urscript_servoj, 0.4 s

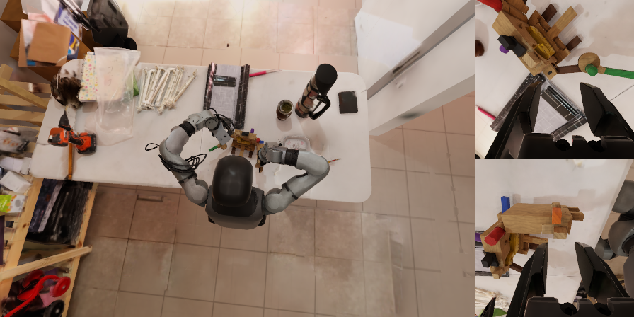R joints -127 -69 94 -40 -106 -63 -32, 191 -92 170, 0 8 -100, -100 -9 -1, 30. L joints -129 60 -129 10 -35 -28 -53, 297 91 161, 0 -33 -94, -62 74 -26, 45. Camera -8 -13 1044, 21 3 -98, 12 -99 -1
servoj([-2.2251, -1.1970, 1.6363, -0.6956, -1.8485, -1.0961, -0.5602]) # right
rq_move(161) # right
servoj([-2.2434, 1.0416, -2.2555, 0.1693, -0.6073, -0.4821, -0.9294]) # left
rq_move(114) # left

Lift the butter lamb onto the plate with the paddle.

servoj([-2.2288, -1.1946, 1.6458, -0.6949, -1.8418, -1.0912, -0.5522]) # right
rq_move(162) # right
servoj([-2.0820, 0.9308, -2.2202, 0.3605, -1.0844, -0.1359, -0.9983]) # left
rq_move(111) # left
